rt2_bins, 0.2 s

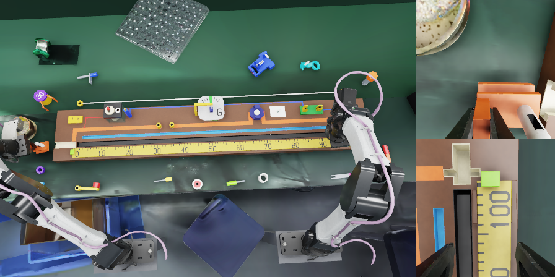R 349 -445 74, 0 -34 -94, -100 1 -1, 48. L 371 644 51, 26 -15 -95, 12 -97 19, 10. Camera 81 24 1084, 27 -1 -96, -5 -100 0

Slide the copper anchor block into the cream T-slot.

0 128 128 128 128 128 128 120 128 128 127 128 127 129 255
